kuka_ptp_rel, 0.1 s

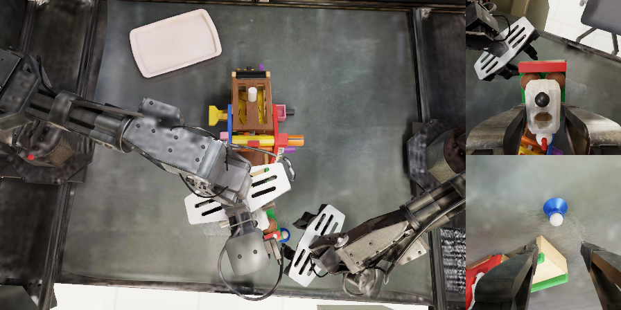R joints 35 14 14 -17 55 -107, -195 -94 84, 12 24 -96, -87 50 1, 40. L joints -17 16 -22 -4 80 49, -161 0 254, -16 -25 -95, -36 91 -18, 38. Camera -225 26 863, 25 2 -97, 5 -100 0

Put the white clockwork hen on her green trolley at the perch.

R: GRIP(40.3)
L: PTP_REL {A1 0.44, A2 1.25, A3 0.04, A4 0.62, A5 1.37, A6 3.19}
L: GRIP(0.0)
